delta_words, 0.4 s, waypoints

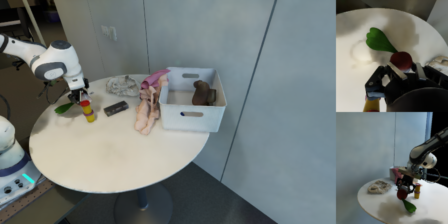R -470 554 827, -13 95 30, 28 -25 93, 64. Camera 612, 0 62 79, 100 0 0

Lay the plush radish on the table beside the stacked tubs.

R left 7 down 17 near 3 tipaway 1 ccw 1 tipleft 1 close 40
